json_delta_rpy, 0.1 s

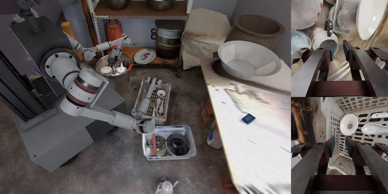R 612 -172 144, 51 27 -82, -61 -55 -56, 27. L 432 272 202, -56 13 -82, -81 13 57, 21. Camera -87 -827 1166, 42 48 -77, 75 -66 0

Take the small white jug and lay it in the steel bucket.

{"right": {"position": {"x": -1.4, "y": -12.3, "z": -10.6}, "rotation": {"roll": 1.7, "pitch": 0.5, "yaw": -3.4}, "grip": 0.35}, "left": {"grip": 0.29}}
